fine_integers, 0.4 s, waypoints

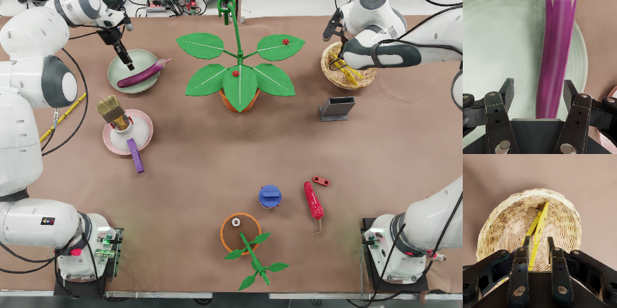R 690 -419 133, 29 -17 -94, 82 -47 34, 24. L 673 450 76, -31 -30 -90, -81 -41 42, 55. Camera -84 17 1053, 35 1 -94, 0 -100 -1
69006,-41927,13305,24505,14239,2447,2389,67253,45030,7575,23236,-13860,-1595,5498

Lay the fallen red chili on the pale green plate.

68976,-41932,13245,24527,14190,2456,2342,62600,42111,11864,23958,-12764,-1265,6495
